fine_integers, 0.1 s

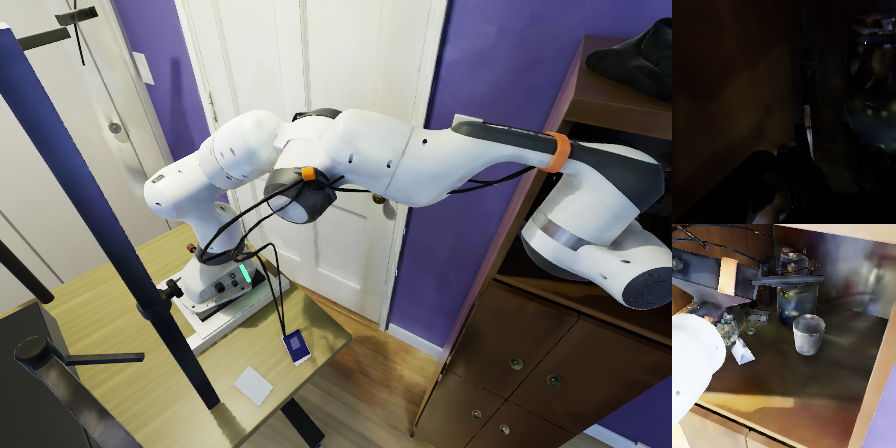R 588 513 396, -50 83 -24, 87 48 -14, 29. Camera 661 -224 811, -53 52 -67, 70 71 0
58842,51324,39572,-10285,-15490,-6266,2852

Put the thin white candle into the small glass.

58017,52776,39152,-10148,-15550,-6029,2813
